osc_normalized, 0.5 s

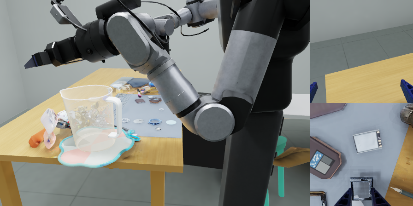R 302 -244 35, 0 0 -100, 30 -95 0, 24. L 534 221 240, 95 -14 -27, -15 -99 -2, 103. Camera 111 752 346, 21 -92 -34, -98 -22 0

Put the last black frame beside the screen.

[-0.003, 0.006, -0.085, 0.006, 0.000, 0.015, 0.24, 0.000, 0.000, 0.000, 0.000, 0.000, 0.000, -1.00]
